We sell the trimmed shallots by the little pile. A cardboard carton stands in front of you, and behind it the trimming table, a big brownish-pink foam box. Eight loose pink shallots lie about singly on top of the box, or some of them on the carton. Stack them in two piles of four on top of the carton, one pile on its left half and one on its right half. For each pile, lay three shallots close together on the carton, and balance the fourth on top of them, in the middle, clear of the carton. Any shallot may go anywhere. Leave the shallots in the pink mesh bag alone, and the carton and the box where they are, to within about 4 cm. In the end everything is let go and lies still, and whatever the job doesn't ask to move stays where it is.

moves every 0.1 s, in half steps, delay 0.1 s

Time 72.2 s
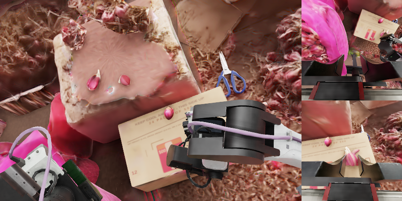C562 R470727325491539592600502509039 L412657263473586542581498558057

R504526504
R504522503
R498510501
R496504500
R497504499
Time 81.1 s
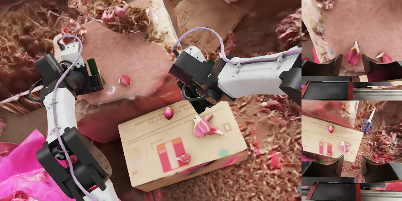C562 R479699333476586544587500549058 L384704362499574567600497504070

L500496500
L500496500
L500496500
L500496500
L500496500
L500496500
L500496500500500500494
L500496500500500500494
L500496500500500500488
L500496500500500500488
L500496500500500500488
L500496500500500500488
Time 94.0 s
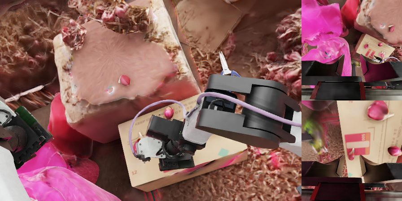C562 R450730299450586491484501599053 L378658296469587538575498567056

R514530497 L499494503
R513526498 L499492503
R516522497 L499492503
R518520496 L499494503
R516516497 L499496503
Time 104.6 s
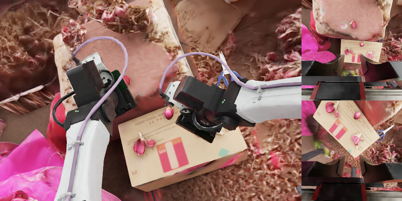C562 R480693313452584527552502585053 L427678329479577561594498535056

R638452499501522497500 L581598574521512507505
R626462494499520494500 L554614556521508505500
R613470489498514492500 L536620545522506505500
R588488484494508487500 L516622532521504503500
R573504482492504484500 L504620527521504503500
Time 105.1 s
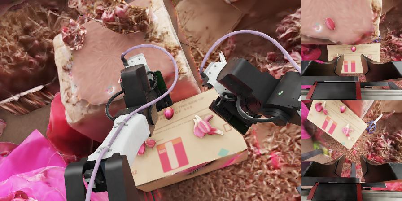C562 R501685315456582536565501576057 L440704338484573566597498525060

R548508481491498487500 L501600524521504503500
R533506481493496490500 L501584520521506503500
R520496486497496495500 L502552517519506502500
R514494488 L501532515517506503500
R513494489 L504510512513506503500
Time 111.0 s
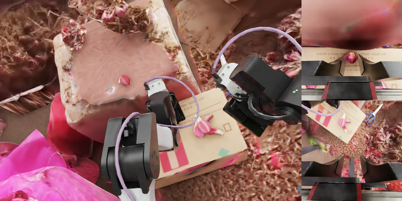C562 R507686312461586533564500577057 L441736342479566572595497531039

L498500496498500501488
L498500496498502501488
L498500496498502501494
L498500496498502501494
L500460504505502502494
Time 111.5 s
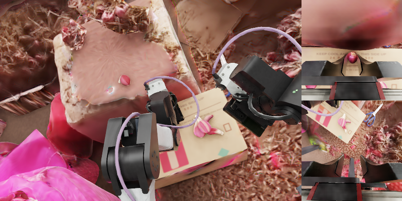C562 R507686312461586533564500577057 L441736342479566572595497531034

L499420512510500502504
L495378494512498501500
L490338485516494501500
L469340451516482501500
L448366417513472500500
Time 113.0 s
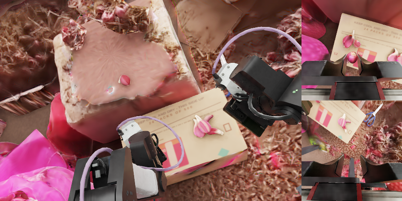C562 R507686312461586533564500577057 L426726304460570559583501556034

L493486517515494499500
L494486514515494499500
L495488512512494501500
L495492509509496500500
L496496506504498500500
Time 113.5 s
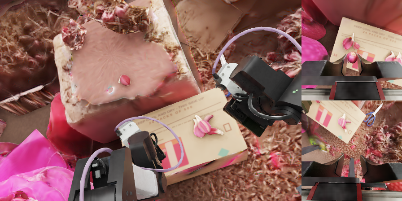C562 R507686312461586533564500577057 L425724305458567561582498558034

hold
hold
hold
hold
L495502509503498501500
L491502518
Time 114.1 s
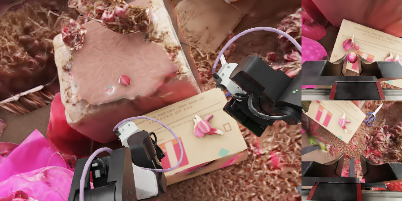C562 R507686312461586533564500577057 L425724306458566562581497558034

L487506520503496501500
L485506523505494502500
L488512521505496502500
L493520517
L495520518
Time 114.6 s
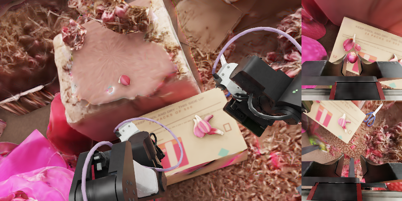C562 R507686312461586533564500577057 L423729305457567560580498560034

L495516521507500501500
L494510525508500503500
L494508525508500503500
L494506525507500501500
L494504523507500501500
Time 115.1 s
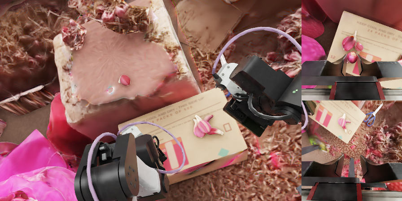C562 R507686312461586533564500577057 L423734305456567560580499560034

L495502518
L497504513504500500500
L499500512
L499498512
L498496514
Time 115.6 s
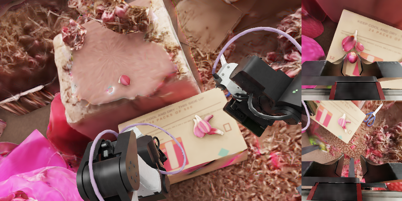C562 R507686312461586533564500577057 L423736305456567560580498560034

L499496512
L499496512
L499496512
L499496512
L498498510
L500498504
hold
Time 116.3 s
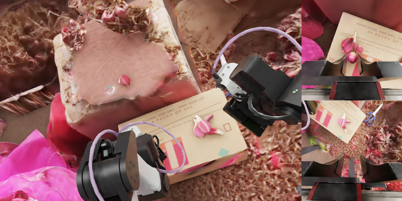C562 R507686312461586533564500577057 L422735307456566561579498561034

hold
hold
L503500501500502500514
L503500501500502500509
L503500501500502500505
hold
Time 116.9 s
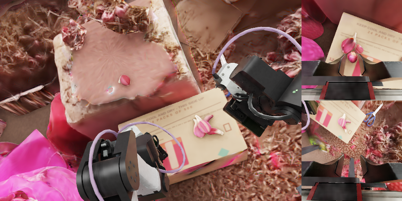C562 R507686312461586533564500577057 L422735307456566561579498561043

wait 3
L500472509503502501500
L499442516507500501500
L499406516508500503500
L500376513508500503500
L499372516503500501500
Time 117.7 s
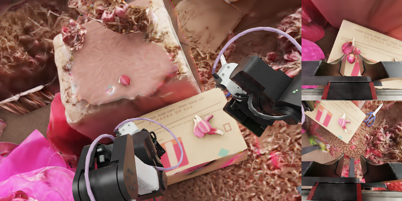C562 R507686312461586533564500577057 L422723311455561565580494560043

L496386515495500498500
L496406515487502495504
L498414519483502493500
L497414517480502492506
L497412513479502493500
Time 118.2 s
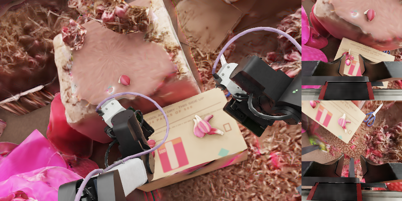C562 R507686312461586533564500577057 L420701320456559567580492560048

L495426516475502490506
L496438520470502488500
L492448538469502486505
L490456552466502485500
L490490561463504483500
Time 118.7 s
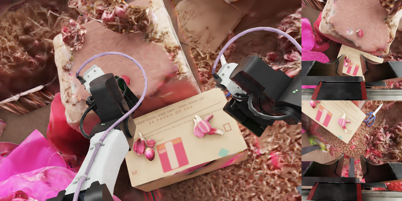C562 R507686312461586533564500577057 L417682335459564564581493559055

L490518561460504482500
L492538555460504482500
L493546553463502483500
L494544541465502484500
L494540534469502486500
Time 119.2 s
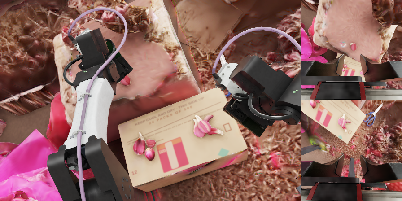C562 R507686312461586533564500577057 L413683356465575556582495558056

L497536517471502487500
L500534504474500488500
L505546482471500487500
L507556465470500488500
L506550459473498491500
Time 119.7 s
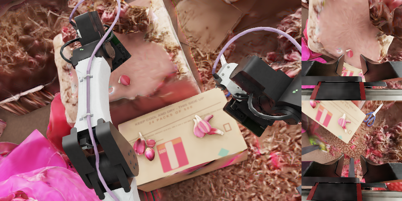C562 R507686312461586533564500577057 L412688364469581550582496557056

L506536463479498493500
L505520473486498494500
L503510479489498496500
L502510481491498495500
L502510481491498495500
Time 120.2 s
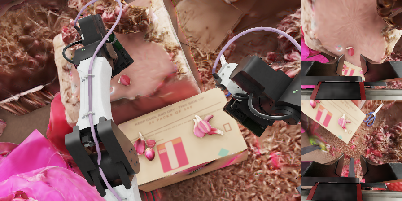C562 R507686312461586533564500577057 L413691361471584545582498557056

L502508486492498497500
L499506489495498498500
L501506493
L500506496
L499504498
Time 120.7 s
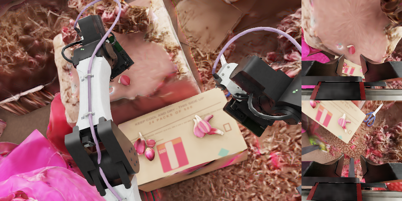C562 R507686312461586533564500577057 L413692359471586543582498558056

L499504498
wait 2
L498504501500498500500
L497504504503496501500
L496512504504492503500
L494520505504488503500
L492522506504486504500
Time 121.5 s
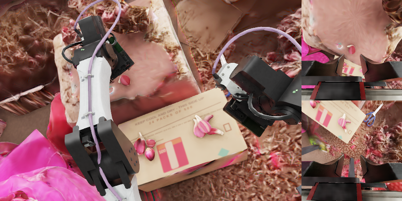C562 R507686312461586533564500577057 L413693358472586541580498560056

L489520510505486506500
L489526510506490508500
L491532509505492506500
L493534508504496507500
L493528512506496508500
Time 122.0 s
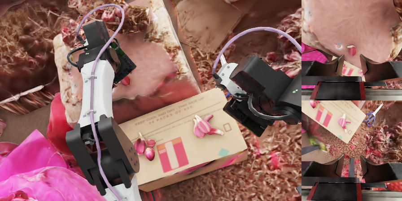C562 R507686312461586533564500577057 L413699358470587540577497564056

L491524513506498508500
L492524511505498506500
L493520512505498506500
L494518510505498506500
L494516510504498507500
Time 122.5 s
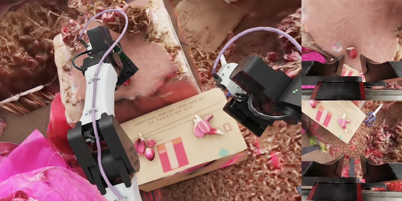C562 R507686312461586533564500577057 L413703359469586541577497564056

L495514507504498507500
L493506508504498507500
L495504507504498507500
L495500507504498507500
L495500507504498507500
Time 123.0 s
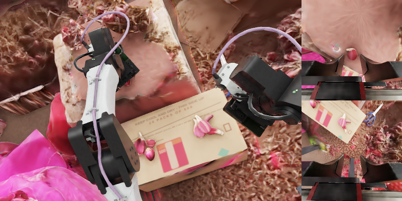C562 R507686312461586533564500577057 L413705359469586541577497564056

L494502505503498505500
L496500504503498505500
hold
hold
hold
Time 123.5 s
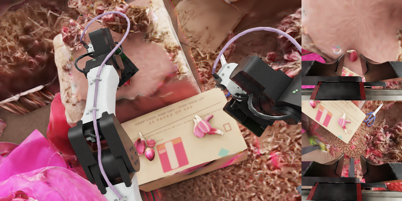C562 R507686312461586533564500577057 L411705360467584543576498565056

hold
L501500497
L500502496
L500500496
L500502496
L502502495
L500500496497500499494
L500502496497500499494
L502502495497500499488
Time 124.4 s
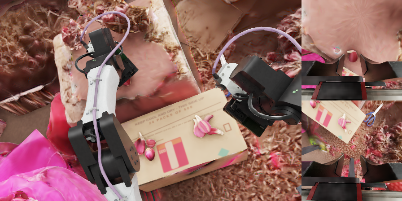C562 R507686312461586533564500577057 L411705360466584543576497565050

L503500496497502499488
L503500496497502499488
L502502495497502499488
L502500495497502499488
L502502495497502499488
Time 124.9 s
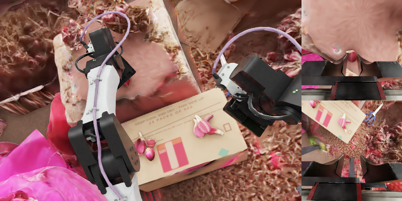C562 R507686312461586533564500577057 L411705360466584543576497565031

L503500496497502499488
L503500496498502501494
L502500499498502501494
L498438510508502503494
L495378522518500505504
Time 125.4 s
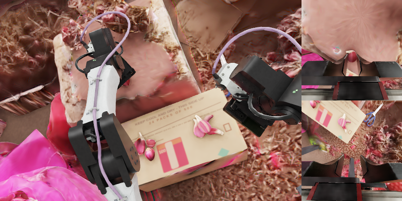C562 R507686312461586533564500577057 L411705360466584543576497565031

L500344513518502505500
L504316512523502506500
L508322485522510505500
L514346460518516505500
L518386433515526504500
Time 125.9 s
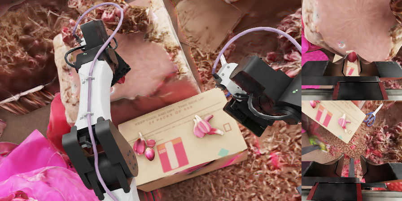C562 R507686312461586533564500577057 L413689353467585541578500563031

L524420426516536501500
L524442426521544501500
L516444434528548502500
L514464442532552502500
L515488450535554503500
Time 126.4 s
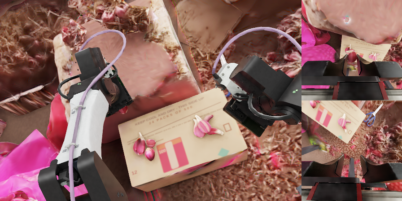C562 R507686312461586533564500577057 L418689325479589539590503543031

L516546465531552500500
L514592478526550498500
L509600505529544499500
L503592523532538502500
L498576541535530503500
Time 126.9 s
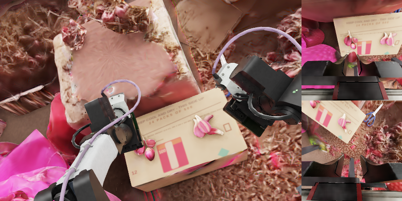C562 R507686312461586533564500577057 L423713306493591540598499519031

L495560545535526503500
L491530554535518503500
L490510556532514502500
L491490558530510501500
L493482553527508500500
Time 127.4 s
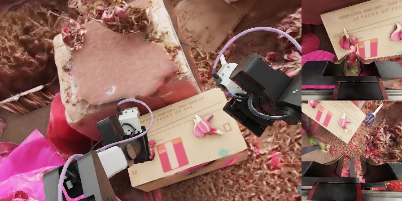C562 R507686312461586533564500577057 L423725305497589545600499509031

L495482545522506500500
L497484539520504499500
L497484535519502497500
L497486535519502497500
L497486530517502498500
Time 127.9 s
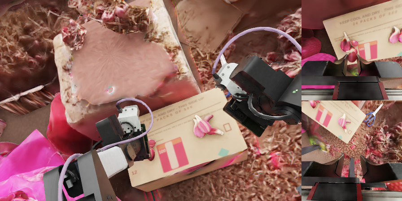C562 R507686312461586533564500577057 L423724308498587549600498507031

L498490523511502499500
L498494514506500499500
L499496507
L498498505
hold
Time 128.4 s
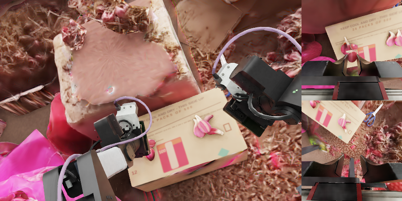C562 R507686312461586533564500577057 L423723311499584554600498506031

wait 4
L494492514503502501500
L489488528505502502500
L488490530505506502500
L494498523504510503500
L499506512501510502500
L501510506500510500500
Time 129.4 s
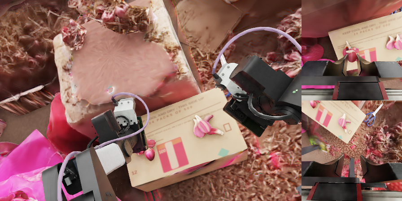C562 R507686312461586533564500577057 L421722314499583556600498505031

L503520496497508499500
L505530488496508500500
L506530490498506501500
L504528496
L504520498
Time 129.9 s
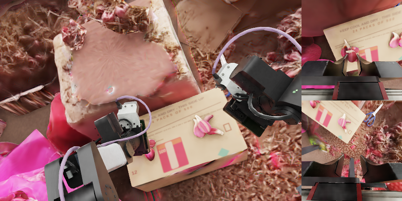C562 R507686312461586533564500577057 L422728313501584554600497503031

L504520496
L504516496
L505514493
L505510493
L505508491
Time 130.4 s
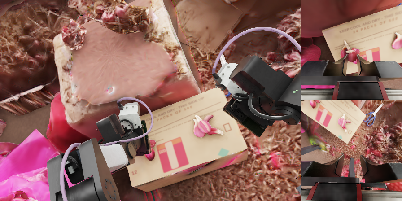C562 R507686312461586533564500577057 L422730314501584554600497503031

L506506490
L506506490
L506506490
L507508488
L506506490
L505504493
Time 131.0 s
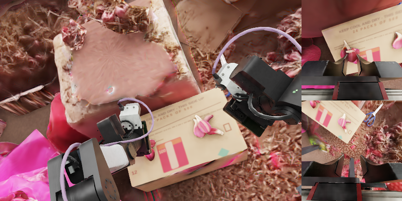C562 R507686312461586533564500577057 L422730313501584554600497502031

hold
hold
hold
L500500500500500500514
L500500500500500500509
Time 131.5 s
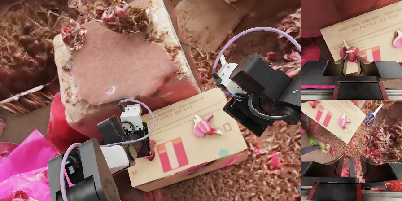C562 R507686312461586533564500577057 L422731313502584554600498501034

L500500500500500500505
hold
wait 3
L494462514505500502500
L488422530512500505500
L491374527512500505500
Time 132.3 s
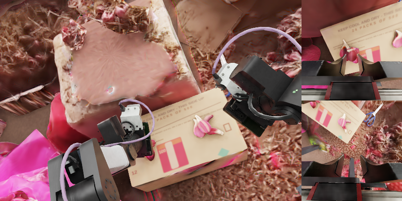C562 R507686312461586533564500577057 L422730313502584554600497501039

L494332525514500506500
L522346476508496503507
L551384423497494499507
L575430381487490495512
L583454365479488495507
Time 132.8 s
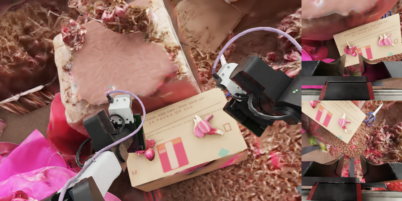C562 R507686312461586533564500577057 L427705307500580560600500500049

L567456387485486496509
L551454404488484499505
L534474425487484500505
L525496434481484498500
L512506452484486499500
